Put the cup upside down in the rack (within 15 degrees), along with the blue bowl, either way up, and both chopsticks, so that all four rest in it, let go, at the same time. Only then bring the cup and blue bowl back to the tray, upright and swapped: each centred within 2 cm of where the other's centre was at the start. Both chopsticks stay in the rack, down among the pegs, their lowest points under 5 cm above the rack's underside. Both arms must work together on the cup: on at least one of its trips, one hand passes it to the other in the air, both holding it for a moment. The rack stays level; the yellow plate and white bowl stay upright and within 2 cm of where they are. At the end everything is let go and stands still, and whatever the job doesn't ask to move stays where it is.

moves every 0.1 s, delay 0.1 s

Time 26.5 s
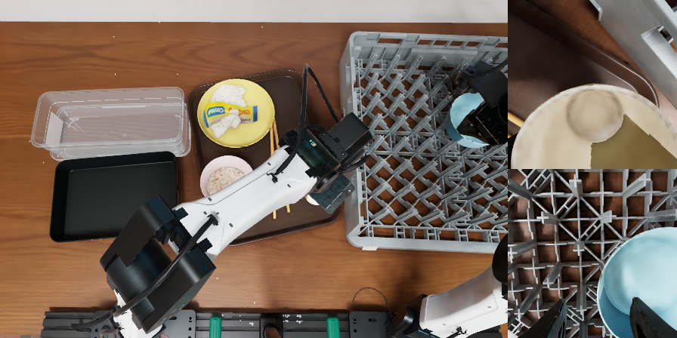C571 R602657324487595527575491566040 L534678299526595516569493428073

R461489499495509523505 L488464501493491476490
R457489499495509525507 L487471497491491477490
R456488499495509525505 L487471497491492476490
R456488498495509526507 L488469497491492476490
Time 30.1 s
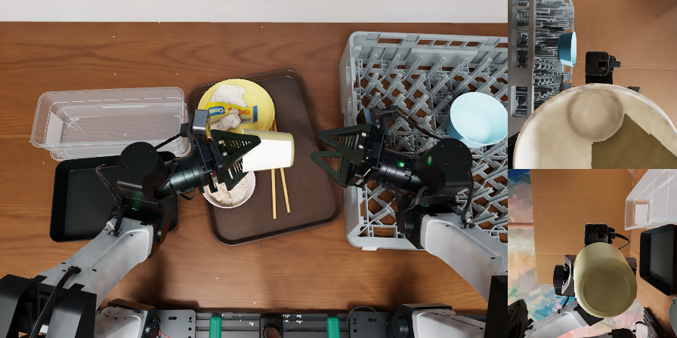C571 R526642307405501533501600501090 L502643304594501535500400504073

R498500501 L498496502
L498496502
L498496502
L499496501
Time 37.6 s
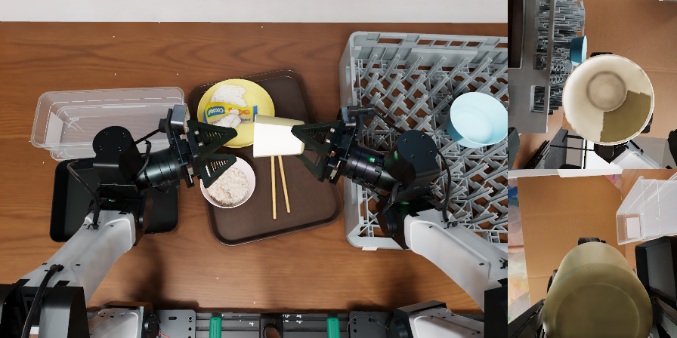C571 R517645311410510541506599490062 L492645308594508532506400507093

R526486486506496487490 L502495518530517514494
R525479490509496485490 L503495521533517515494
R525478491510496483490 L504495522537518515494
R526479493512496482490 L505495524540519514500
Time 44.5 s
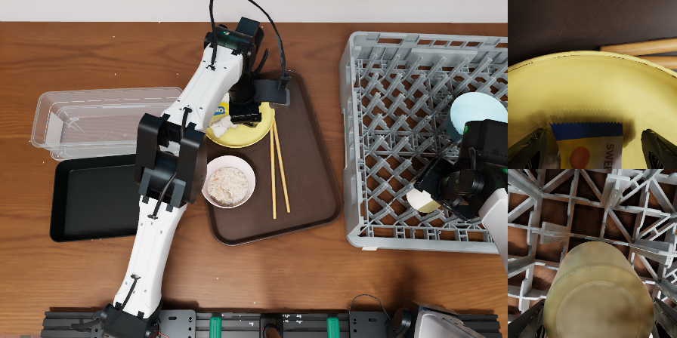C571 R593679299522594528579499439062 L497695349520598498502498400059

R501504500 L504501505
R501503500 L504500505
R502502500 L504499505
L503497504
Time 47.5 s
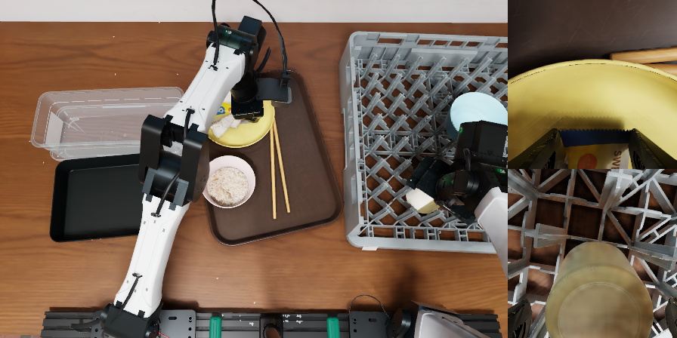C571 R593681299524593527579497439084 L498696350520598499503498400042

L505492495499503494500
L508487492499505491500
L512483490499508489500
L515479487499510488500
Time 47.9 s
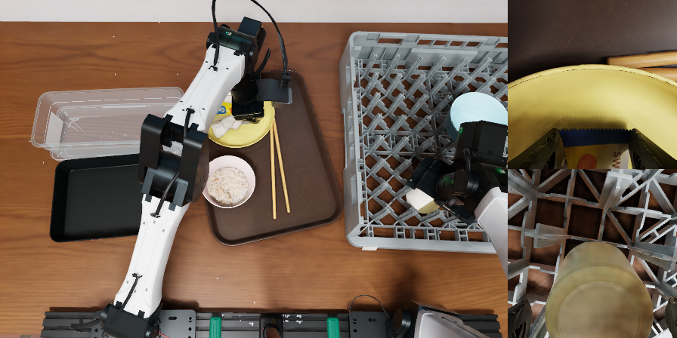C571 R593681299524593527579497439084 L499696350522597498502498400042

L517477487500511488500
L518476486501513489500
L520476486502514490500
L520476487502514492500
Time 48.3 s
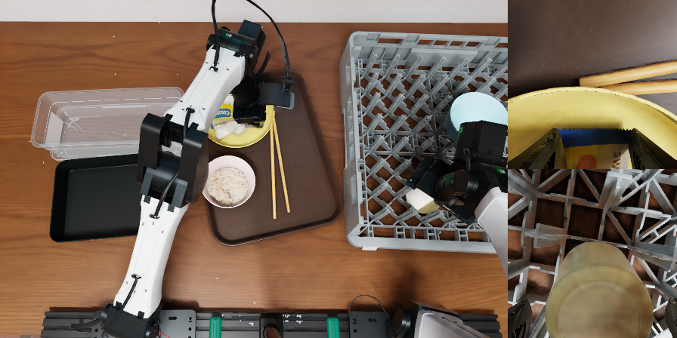C571 R593681299524593527579497439084 L502696347529596493493495400042

L518477488502513493500
L514477492503510494500
L511477497504508494500
R500498501 L509478499504505494500
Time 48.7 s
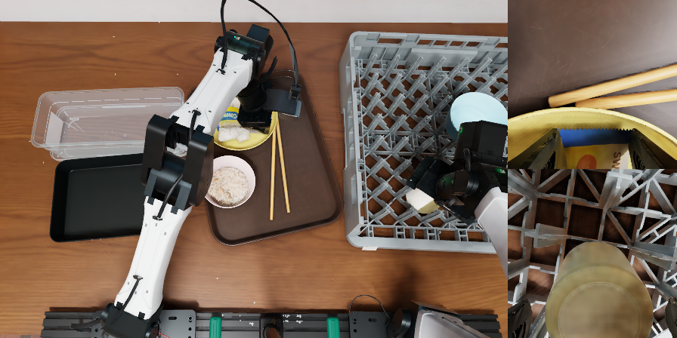C571 R593681299524593527579497439084 L506696343530595489483494402042

R500497501 L508478500504504494500
R500494502 L507478500503503495516
R500491502 L507478500503503495516
R501483504 L507478500503503495509
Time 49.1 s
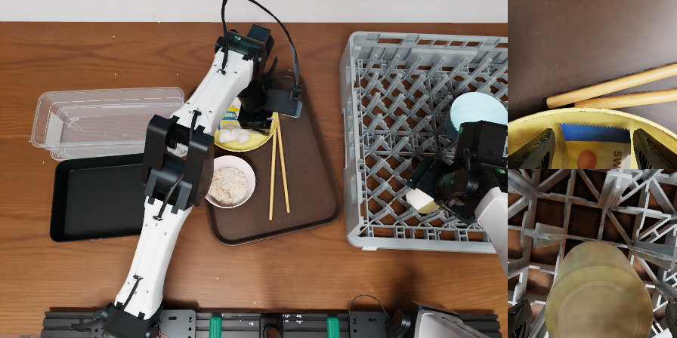C571 R593681299524593526579497439084 L506696343530595489482494402053

R502475506 L506479501504503495500
R500469509 L505480502503502496500
R498464511503499500500 L501486501
R492463511504497500500 L500490501499499499500
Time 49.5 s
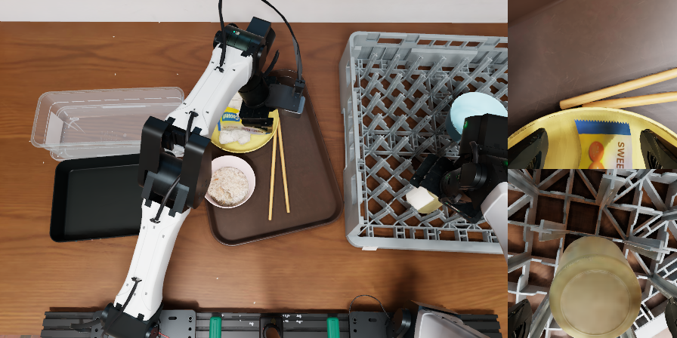C571 R593676298523594523579495439084 L508689343534594491479498402057

R485464511504495500500 L499488502
R476468509504492500500 L497482503498495497500
R471470509505491500500 L495479502496493495500
R464475508505490500495 L489476498493488493500
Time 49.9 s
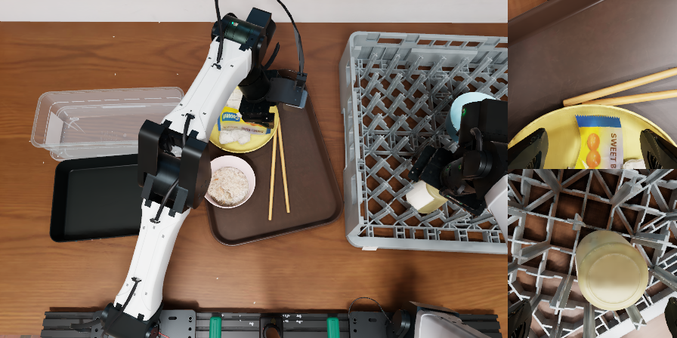C571 R588669299521595523584495446084 L509683342536593490479498402057

R459478507505490501495 L486471498492485490500
R471482505505494501494 L485478500493486492500
R471484505505494501494 L481483496491485491500
R466485505504492501494 L479489490488484490500
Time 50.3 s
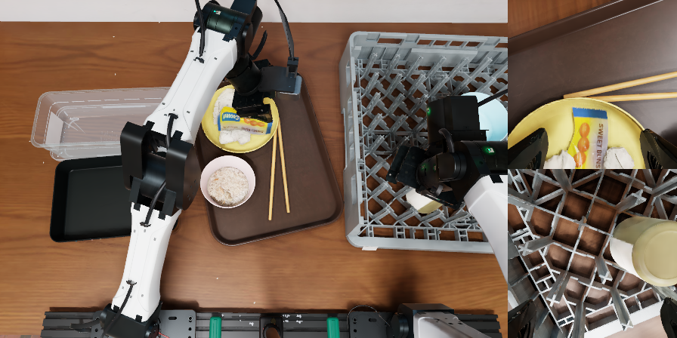C571 R577667300518595525590495456079 L507674341545589490486496401057

R468486504504492501500 L481494491488486491500
R467487505504493501495 L477491491489484490508
R464489504503492501500 L475491488489484489508
R468489504503493501500 L477494488489486491500
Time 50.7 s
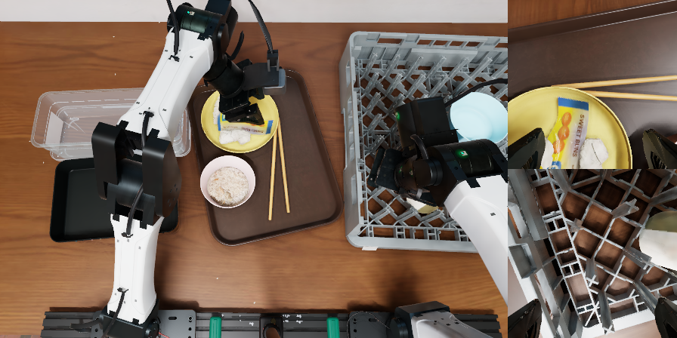C571 R566666300514595528595496468071 L501669336556582489499488401063

R467491504502493501495 L475493489489485489505
R464493504502492501495 L473495487488484488500
R468493505502493501500 L476498488488486490500
R467494505502493501500 L474495489488485489500
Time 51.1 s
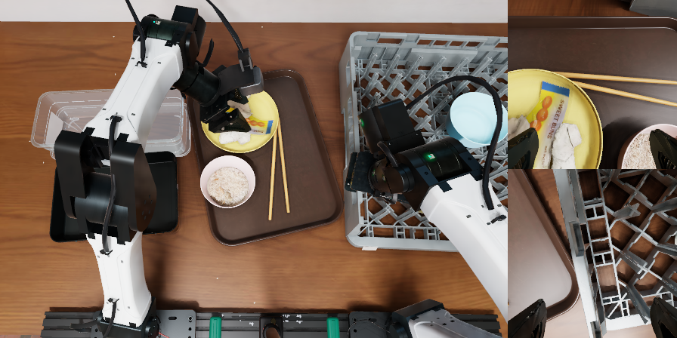C571 R556666300510595529597496478066 L495666332565576490508480402069

R462494506502492501500 L474494487488484488500
R467493506502493501500 L477496488489486490500
R466496507503494502495 L475494488489485489509
R462499508503494502495 L473494486488485487509
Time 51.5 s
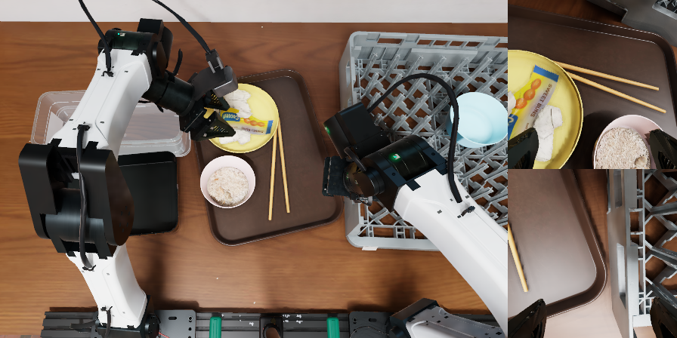C571 R544668299507596528599495490064 L487662327574567494520469407071

R468499507503496502494 L477497489489487489500
R468503506502497502500 L475495489489486488500
R465505507503498502500 L473494485488485487500
R469503506503498502500 L477496488489487489500
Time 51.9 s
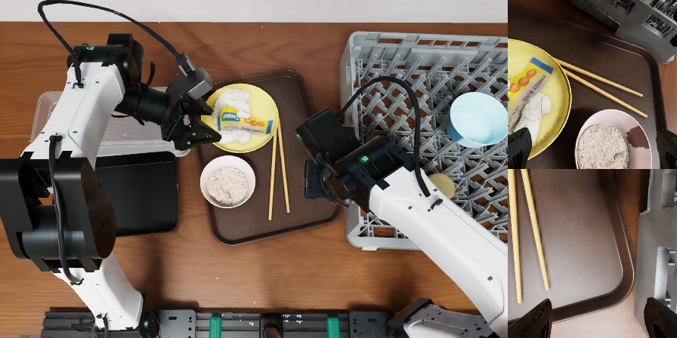C571 R534671299505596529600496497058 L479659322582557499527460412078

R470507506 L474494488489486488509
R470509507503501502500 L474494486488486487509
R473508506503501501500 L478497488489488489500
R477507505 L478496490492488489500
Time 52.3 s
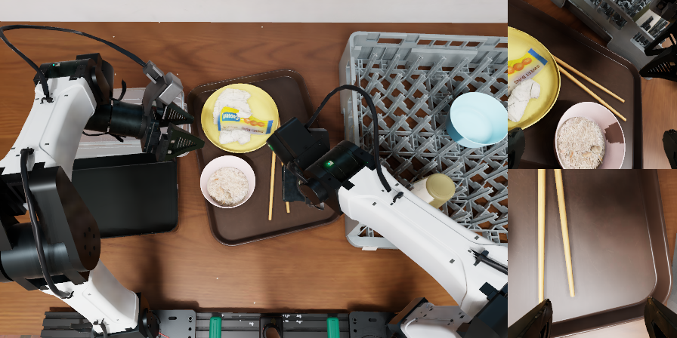C571 R526676300503596529600496500058 L473656318587549505533450420086

R479504507503502502500 L480497489492490490500
R480504507503502502500 L480497490492490490500
R484501507503502502500 L483500494495492493500
R485499506503502502500 L487501495496493494507
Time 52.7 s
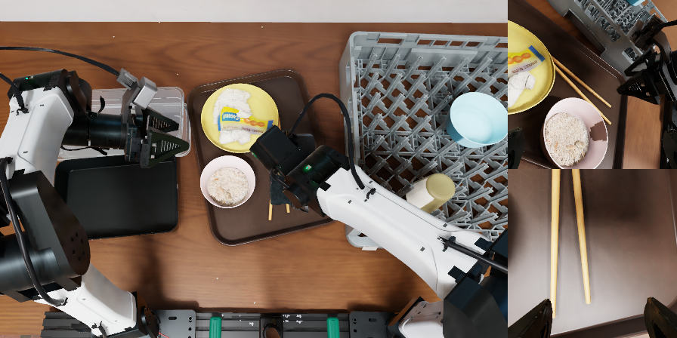C571 R521681299504596529600496500058 L466652314591540512536440429086

R486498507503502502500 L488501494496494494507
R486498506503502501500 L488502494495494494500
R486498506503502501500 L488503495496495495500
R486497507503501502500 L489504496496495496500
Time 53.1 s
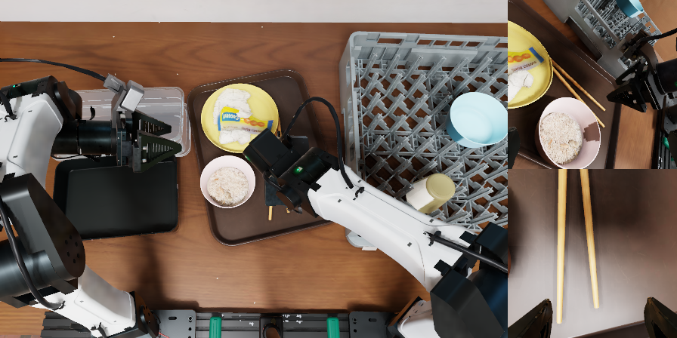C571 R519684299505596529600495500058 L464651312592536516537436432093

R487497507503501502500 L489503496496495496500
R487496507503501502500 L489503495495495496500
R488495506503501502500 L491504497496496496500
R489494506503501502500 L493506498497497497500
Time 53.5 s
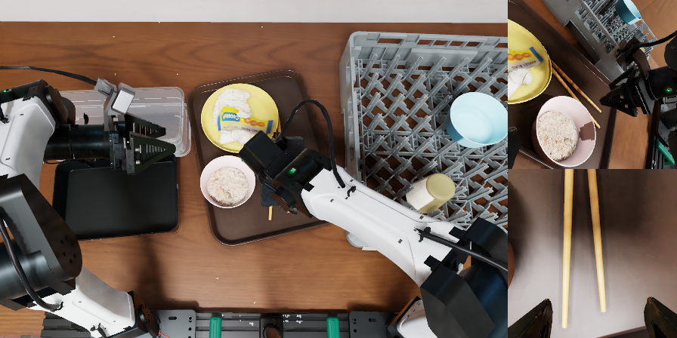C571 R517685300505596529600495500058 L462650311592534518537434435093

R491493506503501502500 L495507499498498498500
R492493506503501502500 L495507499497498498500
R492493506503501502500 L495507499497498499500
R492493506502501502500 L495507499496498499500
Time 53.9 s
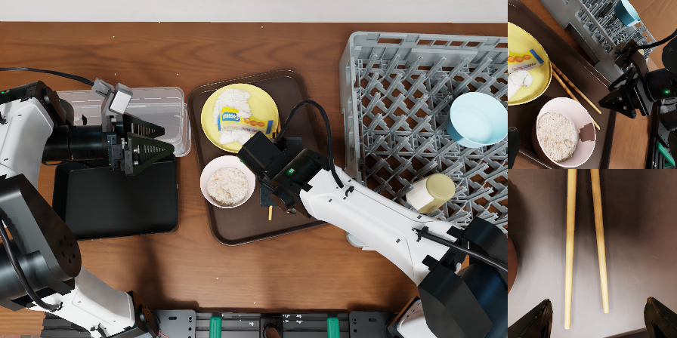C571 R516685300504596529600496499058 L461649311593533519537434435093

R493494505 L496507499497499499500
R496496502 L498506500
L499505500
L500505500
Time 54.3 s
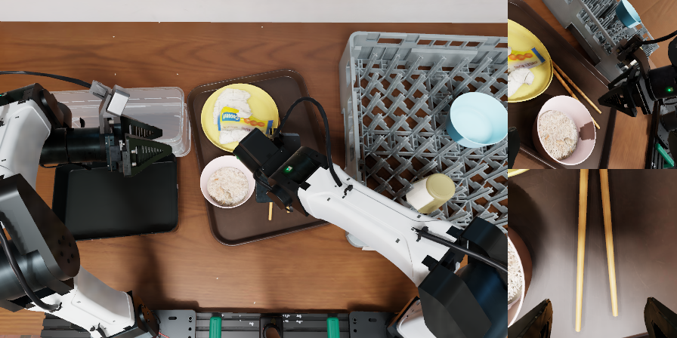C571 R514683301503595531600498499058 L460650310592532520537433436093

L499505500
L499504500
L500503500
hold
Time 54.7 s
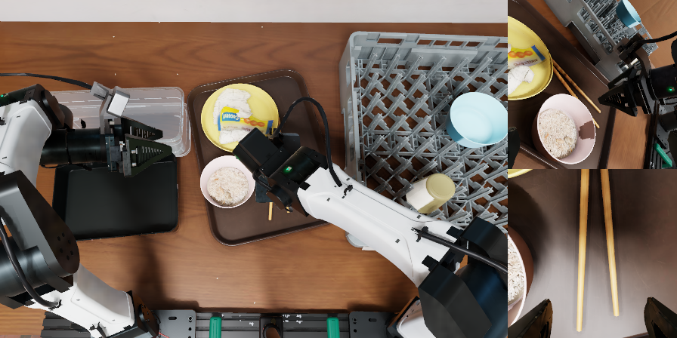C571 R514683301502595531600498498058 L460651310593532520537432437093

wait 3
R501502500
R501504500
R502510500
R503515499
R505523498500501499506
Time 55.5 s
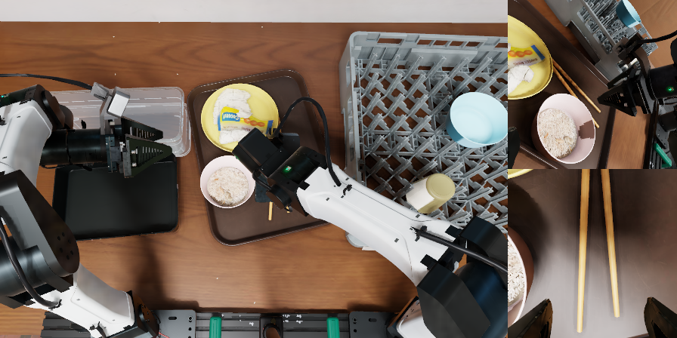C571 R513684302502595532600499498058 L460651310593532520537432437093

R509529495499502498506
R510531494498504497500
R509528494498504498500
R507523495498504498500
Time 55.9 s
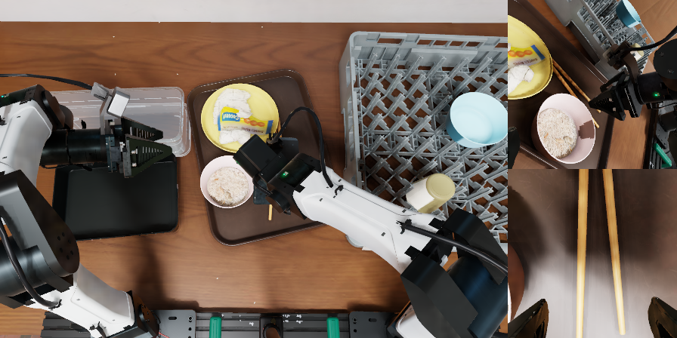C571 R514690302503595532600498497063 L460651310593532519537432437093

R506520495499503499500
R505518496499503499500
R506517496499503498500
R506515495499502498500
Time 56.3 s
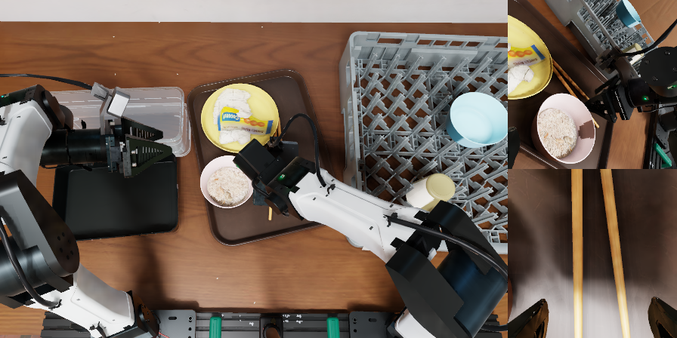C571 R514695302504595532600498494063 L460651310593532519537431437093

R505514496
R504514497
R505513496
R505512495
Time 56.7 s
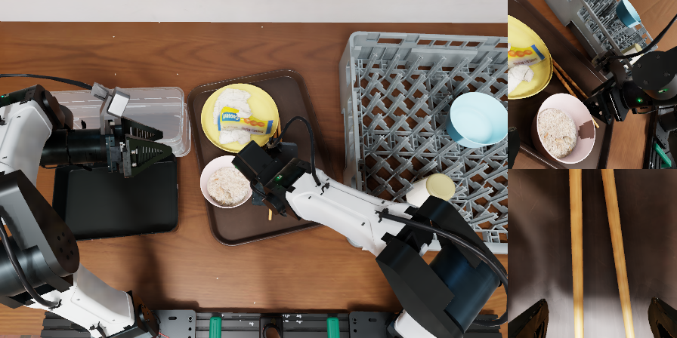C571 R513697303504595532600498493063 L460651310593532519537431437093

R505510496
R505509496
R506508495
R505507495
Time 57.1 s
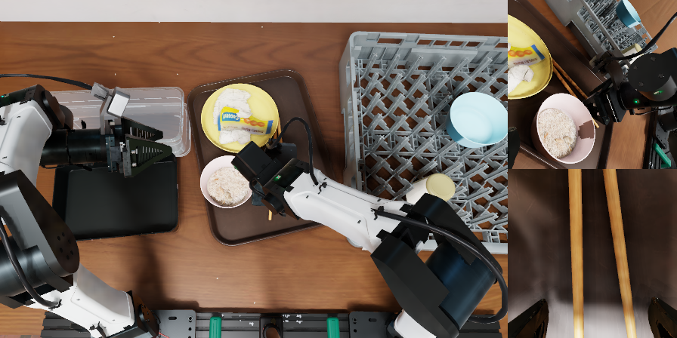C571 R513698303505595532600498492063 L460651310593532519537431437093

R505507495
R505507495
R505506496
R503503498
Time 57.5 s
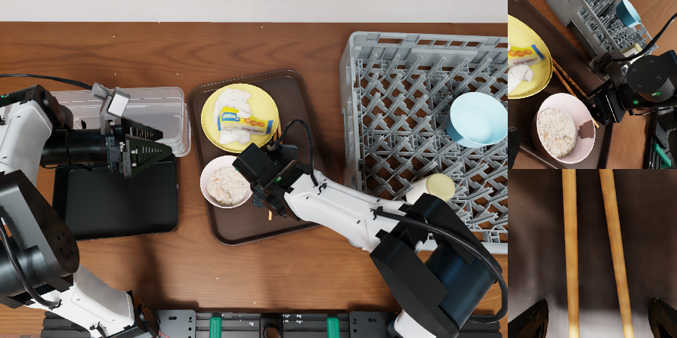C571 R514699302505595532600497492063 L460651310593532519537431437093

R503503498
R503503498
R503503497
R503503498
R503503498
R502503498
R503503498
R503503498
R503503498
R503502498
R503501498
R503501498499501500495
R502501498499501500495
R503501498499501499492
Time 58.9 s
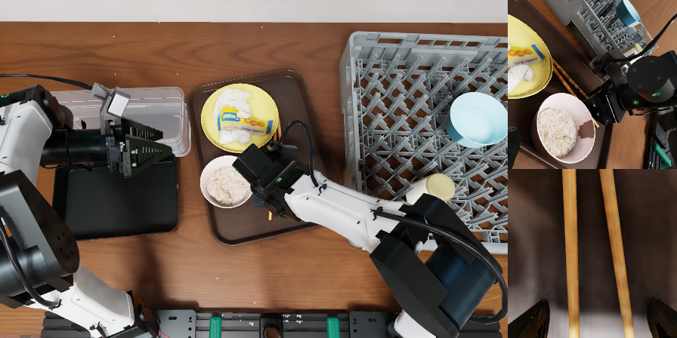C571 R514699302505595532600498492061 L460651310593532519537431437093

R503500498499500499492
R503500498499500499492
R503500498499500499492
R502500499499500499492
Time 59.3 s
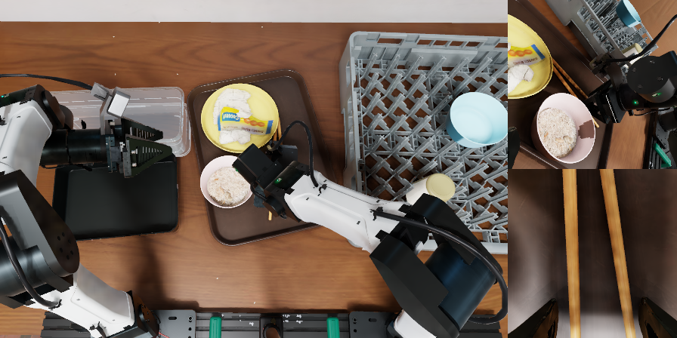C571 R514699302505595532600498492050 L460651310593532519537431437093

R502500499499500500492
R502500499499500500492
R501500500499500500492
R501500499499500500492
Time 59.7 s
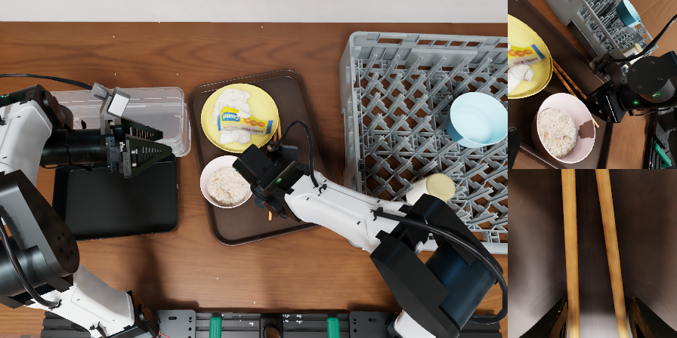C571 R514699302505595532600498492037 L460651310593532519537431437093

R500500500500500500492
R500500500500499500492
R500500500500500500492
R500500500500500500492
